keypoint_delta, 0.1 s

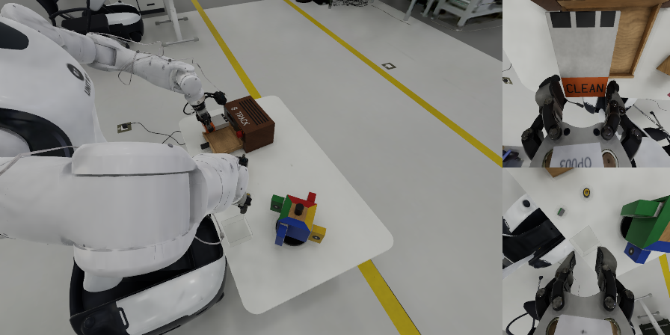R -46 678 390, 7 95 30, 98 0 -21, 38. L -205 762 859, 16 98 8, 47 0 -88, 78. Camera 865, 0 78 62, 100 0 0

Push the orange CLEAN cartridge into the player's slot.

R500500500504500499496500501 L502497502495500514508500489
